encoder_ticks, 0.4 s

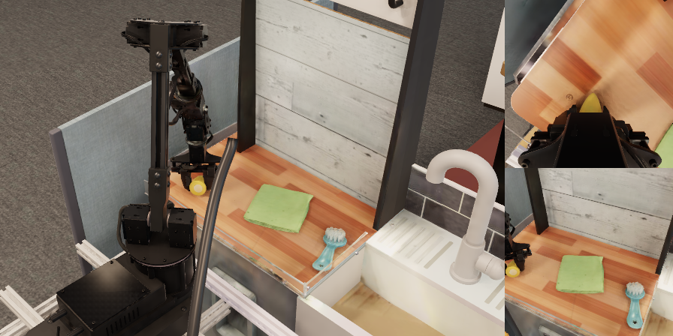R joints 40 23 34 0 33 -6, 215 178 18, -1 -1 -100, 70 -71 0, 28. Camera -386 -577 778, 56 57 -60, 71 -70 0
2498,2313,2434,2047,2427,1983,28

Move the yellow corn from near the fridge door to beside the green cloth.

2488,2234,2419,2045,2527,1974,0
